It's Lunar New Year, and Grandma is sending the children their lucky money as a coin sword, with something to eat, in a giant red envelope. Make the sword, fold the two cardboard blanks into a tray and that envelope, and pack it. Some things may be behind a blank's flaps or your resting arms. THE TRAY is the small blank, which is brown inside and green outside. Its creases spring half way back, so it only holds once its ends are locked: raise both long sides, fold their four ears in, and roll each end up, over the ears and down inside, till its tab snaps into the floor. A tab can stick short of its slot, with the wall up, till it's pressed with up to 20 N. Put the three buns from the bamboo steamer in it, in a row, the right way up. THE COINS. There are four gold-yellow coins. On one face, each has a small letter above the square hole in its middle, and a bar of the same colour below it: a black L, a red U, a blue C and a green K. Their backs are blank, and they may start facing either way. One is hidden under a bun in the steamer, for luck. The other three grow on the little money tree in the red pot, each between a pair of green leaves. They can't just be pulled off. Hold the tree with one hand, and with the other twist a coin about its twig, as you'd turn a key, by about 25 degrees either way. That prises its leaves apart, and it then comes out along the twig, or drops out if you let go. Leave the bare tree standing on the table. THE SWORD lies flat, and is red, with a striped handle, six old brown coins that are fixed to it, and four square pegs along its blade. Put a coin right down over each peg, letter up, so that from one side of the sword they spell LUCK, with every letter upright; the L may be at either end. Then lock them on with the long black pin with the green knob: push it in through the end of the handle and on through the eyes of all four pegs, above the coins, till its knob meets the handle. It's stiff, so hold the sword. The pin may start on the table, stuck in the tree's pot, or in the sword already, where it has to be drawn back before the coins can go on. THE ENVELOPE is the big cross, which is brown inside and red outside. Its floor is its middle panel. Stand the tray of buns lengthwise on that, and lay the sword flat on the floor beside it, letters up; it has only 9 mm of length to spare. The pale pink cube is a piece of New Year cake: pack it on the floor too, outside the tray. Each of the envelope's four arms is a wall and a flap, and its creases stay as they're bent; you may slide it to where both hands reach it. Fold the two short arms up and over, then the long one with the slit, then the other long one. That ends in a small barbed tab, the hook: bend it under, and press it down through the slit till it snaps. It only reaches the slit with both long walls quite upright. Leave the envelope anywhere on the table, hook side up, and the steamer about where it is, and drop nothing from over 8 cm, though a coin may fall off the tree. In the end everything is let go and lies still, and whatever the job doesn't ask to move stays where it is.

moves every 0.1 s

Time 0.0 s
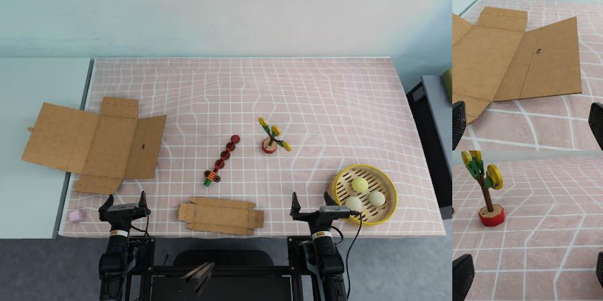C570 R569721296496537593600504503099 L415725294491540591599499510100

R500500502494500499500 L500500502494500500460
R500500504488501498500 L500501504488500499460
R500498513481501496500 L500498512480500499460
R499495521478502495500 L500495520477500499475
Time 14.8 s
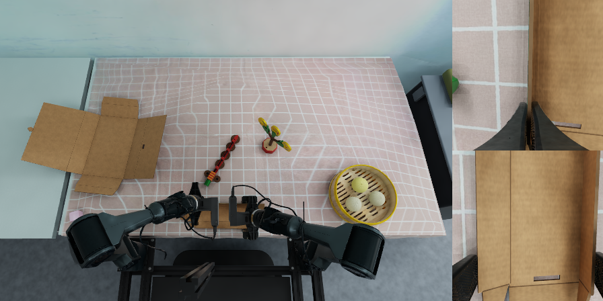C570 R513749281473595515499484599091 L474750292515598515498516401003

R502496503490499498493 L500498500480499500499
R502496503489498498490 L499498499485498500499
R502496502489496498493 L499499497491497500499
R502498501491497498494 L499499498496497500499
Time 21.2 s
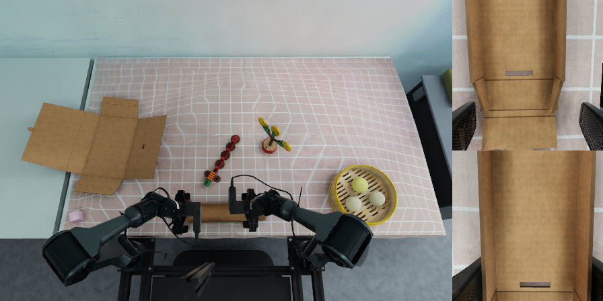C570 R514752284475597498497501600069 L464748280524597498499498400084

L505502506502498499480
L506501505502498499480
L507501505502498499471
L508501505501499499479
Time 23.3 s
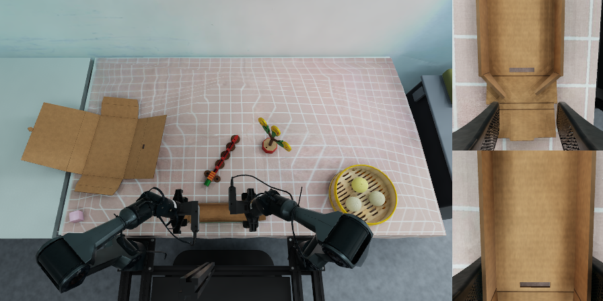C570 R514752284475597498497501600069 L463745280527596499500498400046

L501490505502500498500
L502493505
L502495505
L502495505
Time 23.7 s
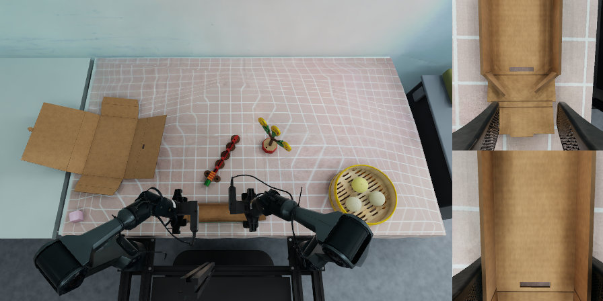C570 R514752284475597498497501600069 L463744280527596498500498400046

L502496505
L502496505
L502496505
L502496506
L502496506
L502496505
L502497504
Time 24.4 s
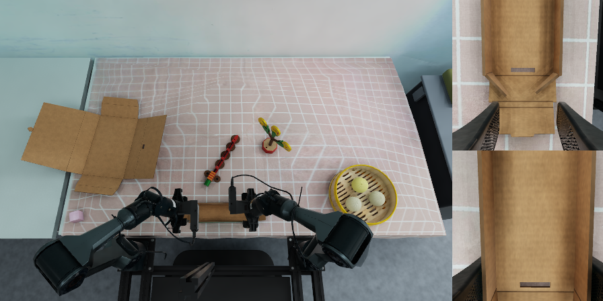C570 R514752284475597498497501600069 L463743281527596499500499400046

L501497503
L501497503
L501498503
L501498503
L501498503
L501498503
L501498503
L501498503
L501498503
L501498502
L501499502
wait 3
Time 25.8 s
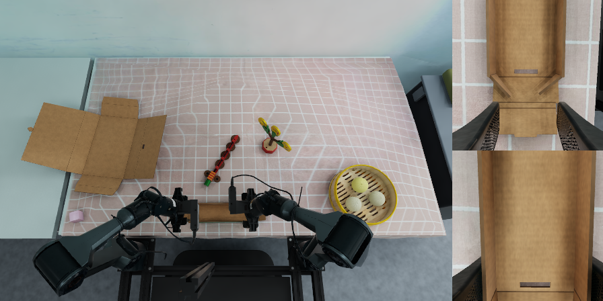C570 R514752284475597498497501600069 L463743281528596500500500400046

L500500500500500499520
L500500500500500499520
L500500500500499500510
hold
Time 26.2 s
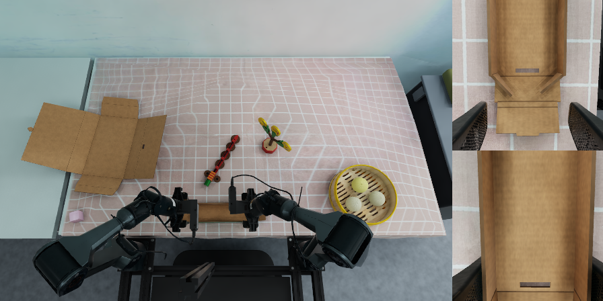C570 R514752284475597498497501600069 L463742282528596500500500400066

hold
hold
hold
L502507500
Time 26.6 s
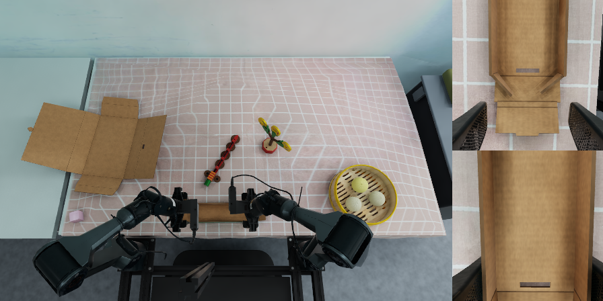C570 R514752284475597498497501600069 L463742282528596500501500400066

L503513500500500502500
L504519499
L505522499499499503500
L504517498
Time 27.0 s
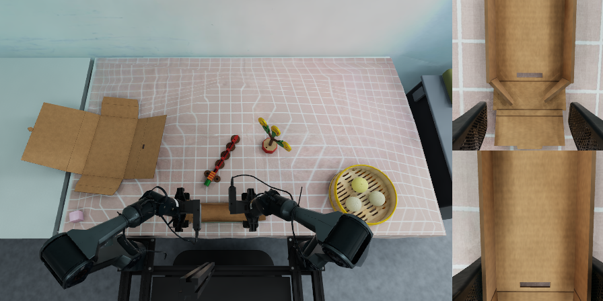C570 R514752284475597498497501600069 L464747282526597501501501400066

L504510498
L504507497499499501478
L504506497499500501478
L504506498499500501472
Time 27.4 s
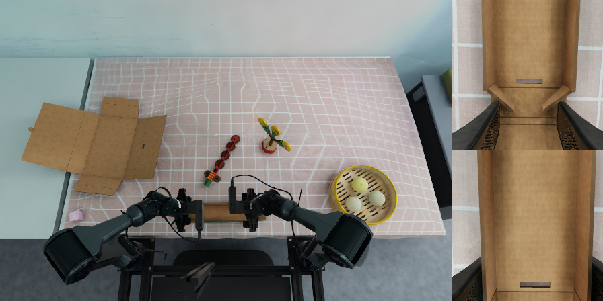C570 R514752284475597498497501600069 L466748282525597500502500400041

L503505499499500501481
L503504500500500500485
L503502501500500500493
L503502501
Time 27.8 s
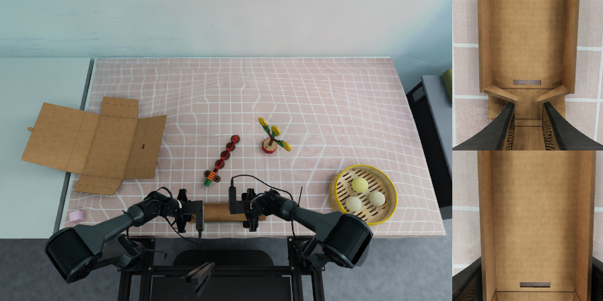C570 R514752284475597498497501600069 L466748281525597500502499400022

L503502500
L503502500
L502502500
L502502501
L502502501
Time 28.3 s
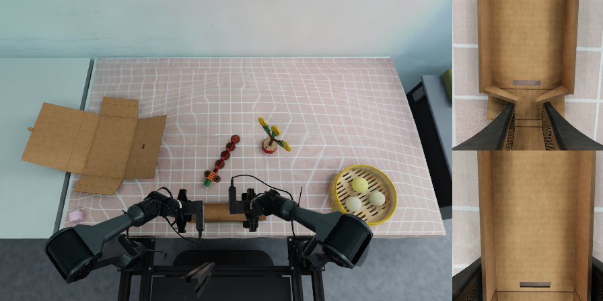C570 R514752284475597498497501600069 L466748281525597500502499400022

L496501501500500500525
L491501500500500500525
L491496500500501499512
L493493498
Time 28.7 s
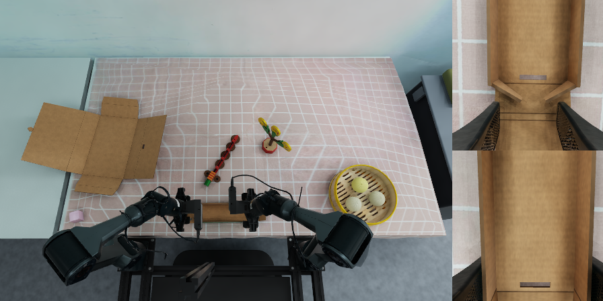C570 R514752284475597498497501600069 L464747283526597502501501400045

L496491496
L497492495498500499500
L498492497
L498491499499500499500
